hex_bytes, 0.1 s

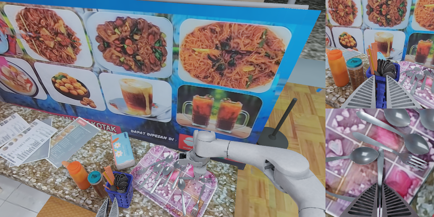R 142 1006 496, 0 100 0, 11 0 99, 6. L -229 830 313, -4 37 93, 100 -1 5, 21. Camera 1029, -2 70 71, 100 3 0

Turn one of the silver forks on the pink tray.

7DA7FE7E27F87A2800FFF800800800800800800D16
